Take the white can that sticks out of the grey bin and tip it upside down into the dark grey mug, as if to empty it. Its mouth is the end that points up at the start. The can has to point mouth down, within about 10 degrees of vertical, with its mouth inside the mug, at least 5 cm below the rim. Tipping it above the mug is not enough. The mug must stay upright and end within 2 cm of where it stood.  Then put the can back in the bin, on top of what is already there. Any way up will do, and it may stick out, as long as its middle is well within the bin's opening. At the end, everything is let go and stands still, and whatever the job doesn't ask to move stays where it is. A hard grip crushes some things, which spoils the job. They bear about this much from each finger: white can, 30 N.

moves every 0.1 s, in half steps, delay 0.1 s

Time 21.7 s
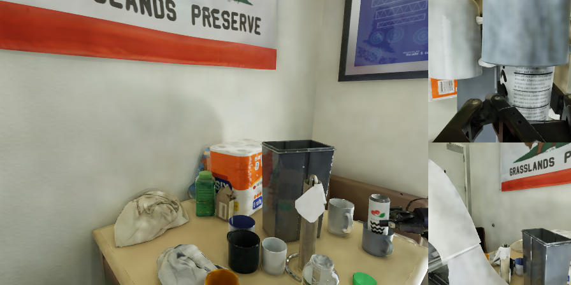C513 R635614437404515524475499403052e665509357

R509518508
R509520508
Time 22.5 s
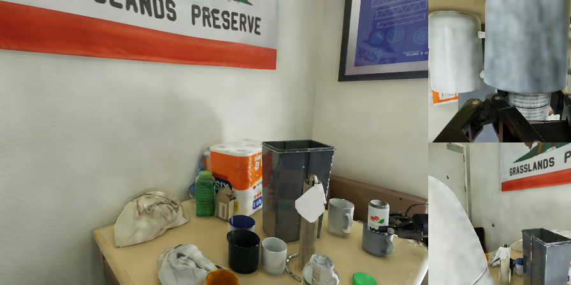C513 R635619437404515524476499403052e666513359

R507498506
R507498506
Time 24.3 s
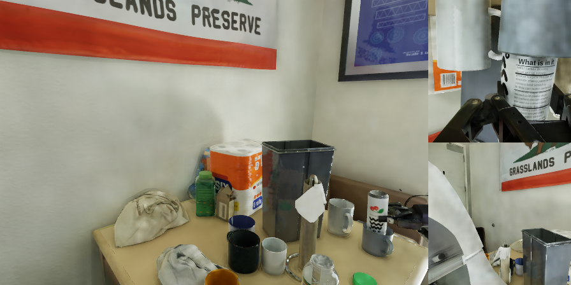C513 R636609441404512524476503403052e667509357

R488352479498494479500
R484348478498492473500
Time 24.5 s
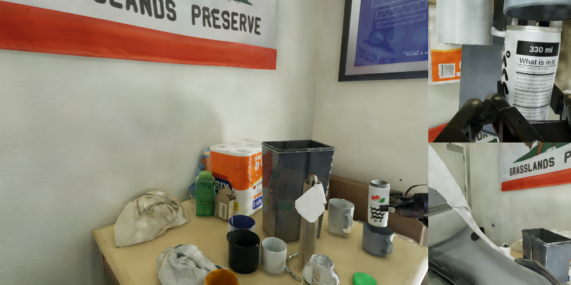C513 R636599441403513523478505403052e666502353

R477348481499492467500
R471348484499494465500
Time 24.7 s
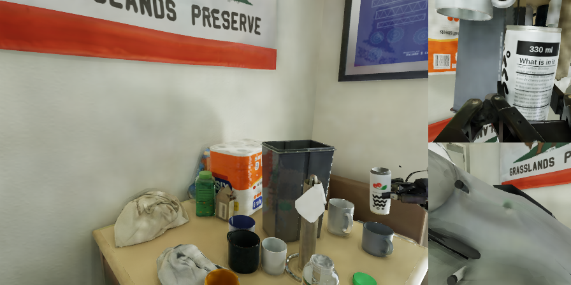C513 R635587441403517520481507402052e664495348

R464352488501494465500
R457358491501496465500
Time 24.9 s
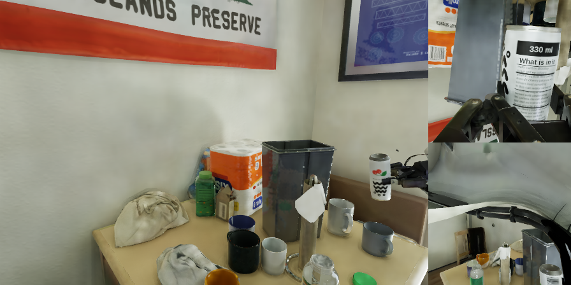C513 R633575442404524517485510402052e661487342

R450366496501496467500
R445370501501496467500
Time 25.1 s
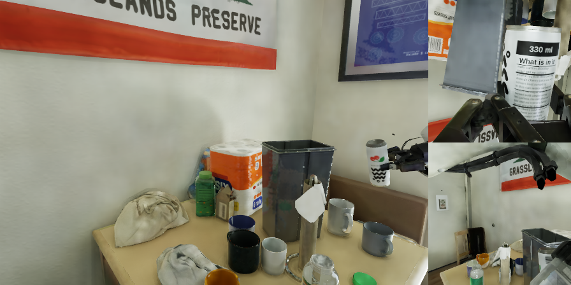C513 R630564442406531514489512401052e659482336

R435378509500496469500
R427382517502498470500
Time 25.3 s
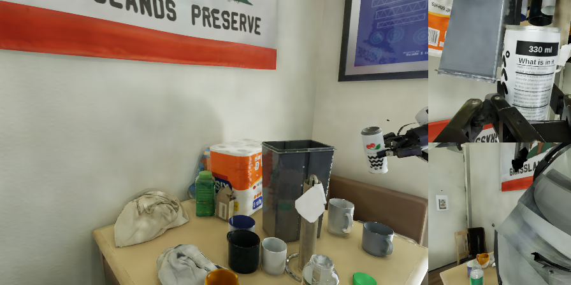C513 R626554442408537512493514401052e656477331

R412396528502498470500
R400406536502498470500
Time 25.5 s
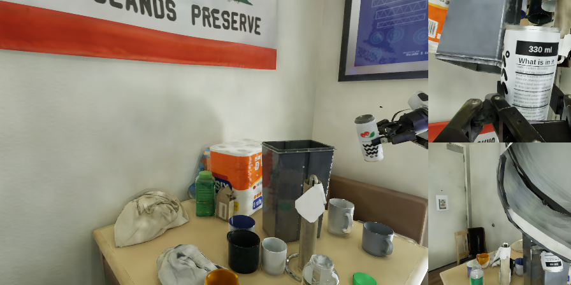C513 R620544443410543511496516401052e654475327

R402430539501498474500
R408448540503498478500
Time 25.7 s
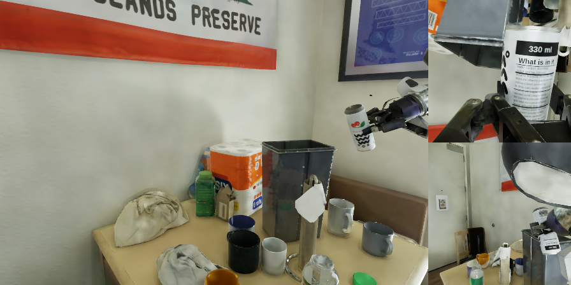C513 R612537445413548509499517401052e652473325

R416464541502500480500
R446482534501502484500
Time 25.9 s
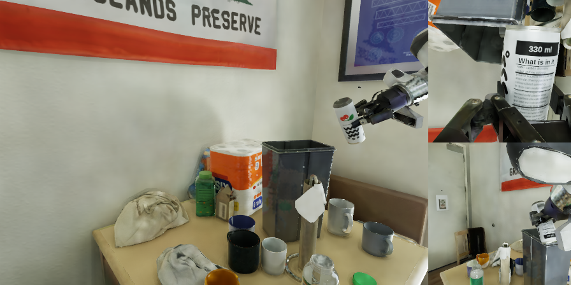C513 R605532447415552508502518402052e650473325

R443492539501502486500
R436498542501502486500
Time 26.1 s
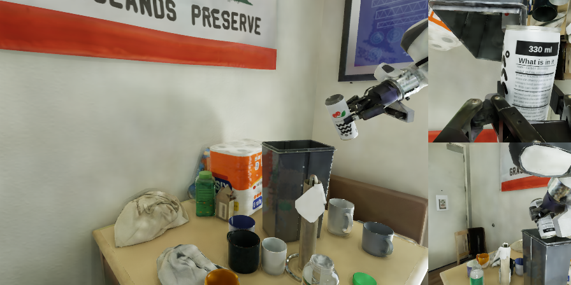C513 R600530448417555507504519402052e648474325

R420498549501502484500
R436498542501502486500
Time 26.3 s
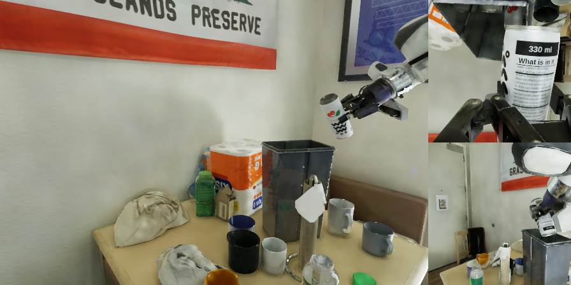C513 R596530450418557507505519402052e647474327

R430504542501502486500
R427510546503502484500
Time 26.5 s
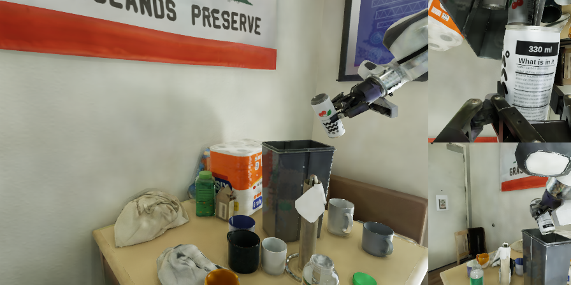C513 R590530452420559506507519402052e645476329

R418514550503502484500
R434510543503502486500
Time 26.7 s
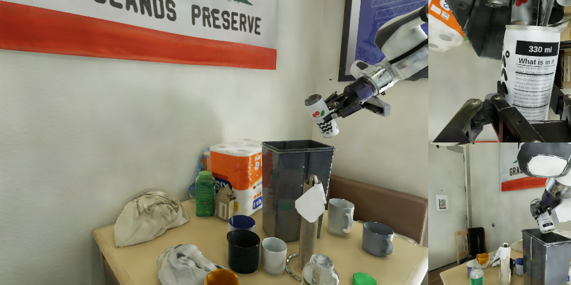C513 R585530454421561505508519402052e643477331

R431516545502502488500
R429522546503502486500
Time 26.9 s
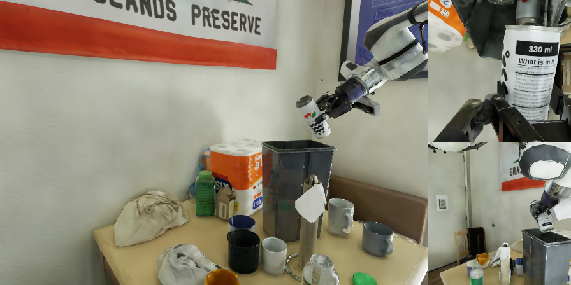C513 R580531455423564504510519402052e641479333

R420528551503502486500
R436522544502504488500
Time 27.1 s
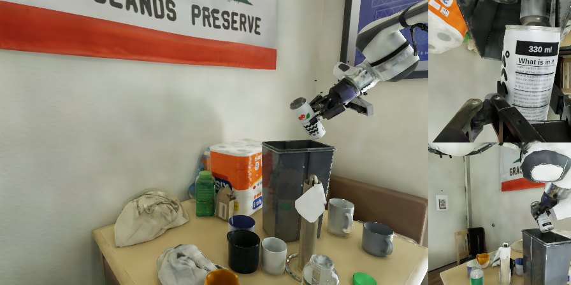C513 R575533457424565504512520403052e639481336

R431530545504504489500
R429534544504504489500
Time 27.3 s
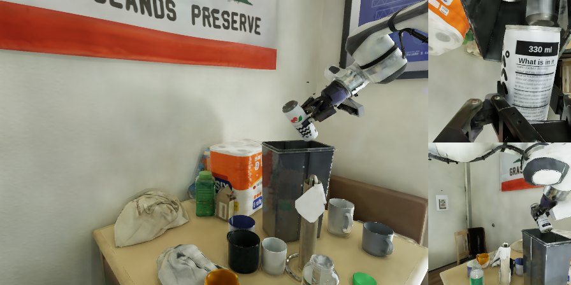C513 R570535459426567503513519403052e637484338

R423540547505502487500
R436530540504504489500
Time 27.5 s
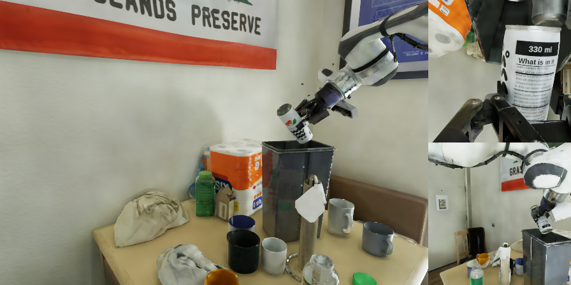C513 R566538461428569503514520403052e635486341

R456548534504504493500
R476558528503506495500
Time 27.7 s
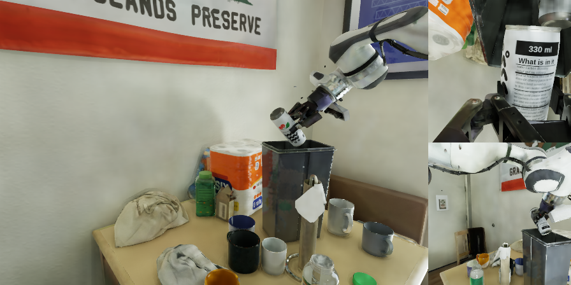C513 R561541462429570503516520403052e633489343

R489552522503506496500
R492552517505506497500
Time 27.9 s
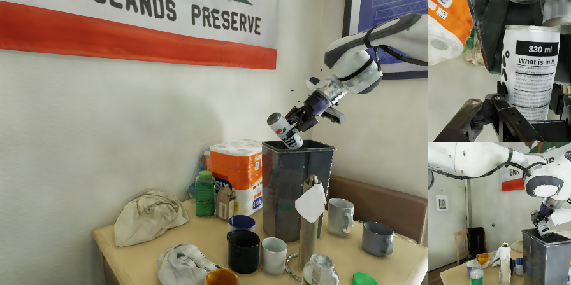C513 R560546463430571503515519403052e632491344

R491544512504504499500
R490540508
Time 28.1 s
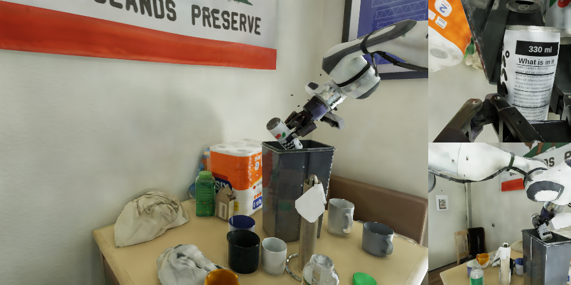C513 R560550465430572503515519403052e631492345

R491528504
R491524504506504501500
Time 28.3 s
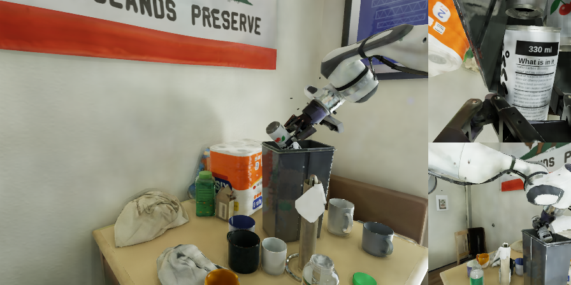C513 R560553465431572503515518403052e631493346

R491520504506504501500
R491518502506504501500
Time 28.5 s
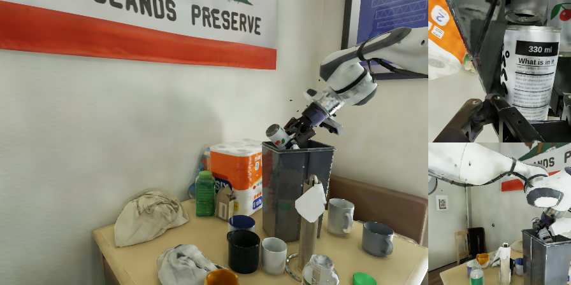C513 R560555465431572503515519403052e631494346

R491518502
R491512502
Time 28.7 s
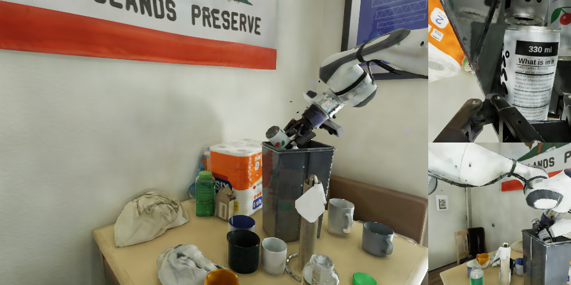C513 R560557465431573503515519403052e631494346

R489512502
R489512502
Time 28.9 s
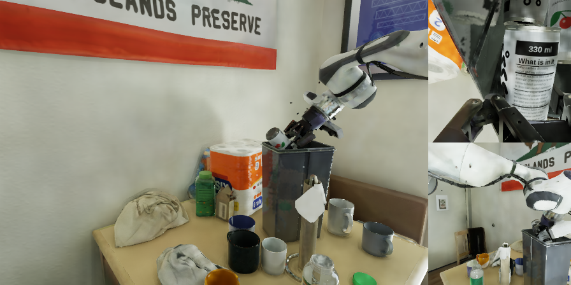C513 R560558465431573503515519403052e630494346

R489512502
R489508504
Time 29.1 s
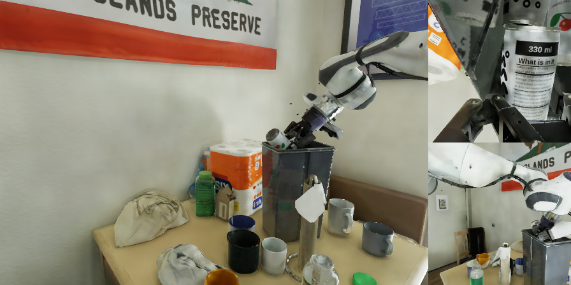C513 R560559465432573503515519403052e630494346

R489502504
R489500504504504503500
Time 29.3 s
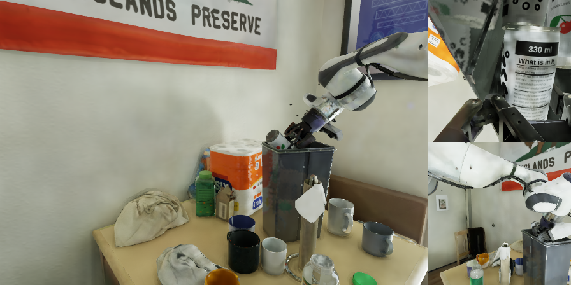C513 R560560465432573503515519403052e630494347

R489498504503504505500
R489498504503504505500
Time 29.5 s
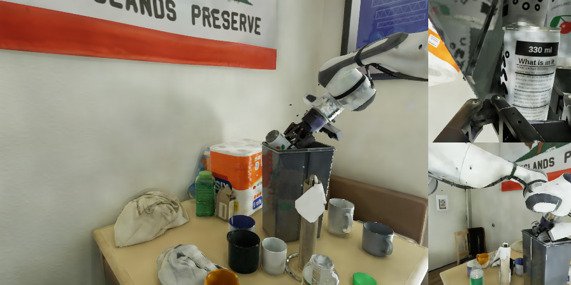C513 R560560465432573504515519403052e630494347

R491498502
R494498501
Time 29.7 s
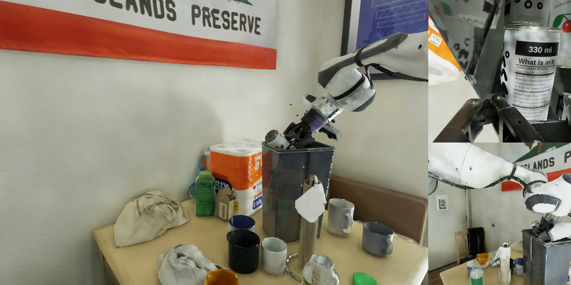C513 R560560465431572505514520403052e630494347

hold
R498496498
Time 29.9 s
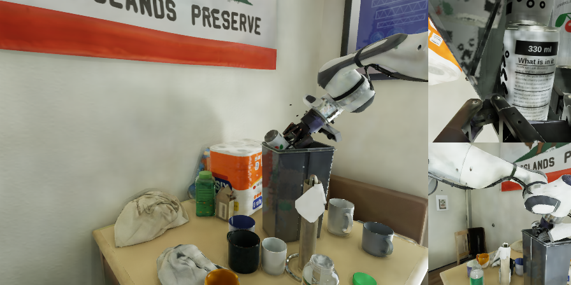C513 R559560466430572505513520403052e630494347

R501496496
R501496496
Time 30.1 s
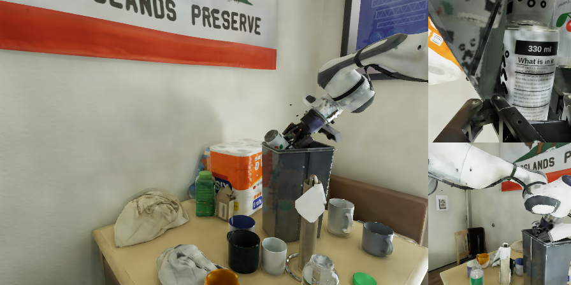C513 R559560466430571506513521403052e630494346

R501496496
R501496496
R501498496
hold
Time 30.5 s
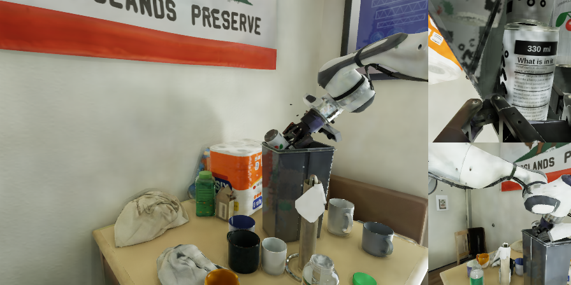C513 R559560466430571506513521403052e630494346

hold
hold
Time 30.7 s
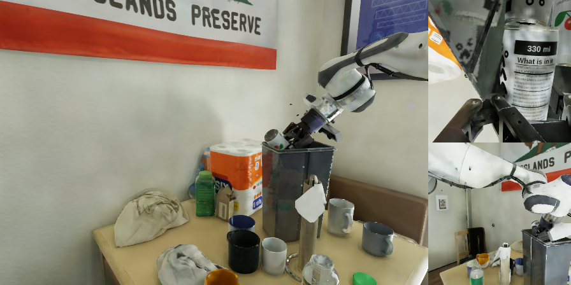C513 R559560465430571505513521403052e630493346

hold
hold
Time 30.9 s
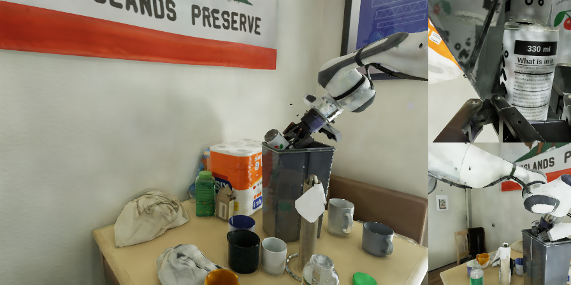C513 R559560465430571505513520403052e630493346

R502500502500500498515
R502500502500500498515
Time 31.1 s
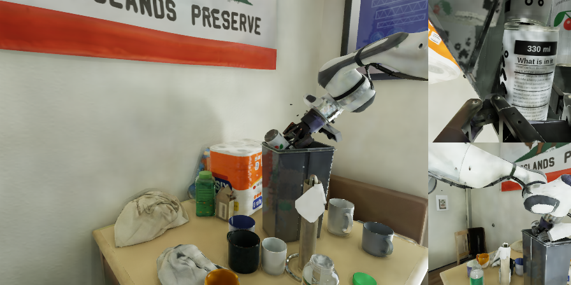C513 R559560465430571505513520403053e630493346

R502500502500500498513
hold
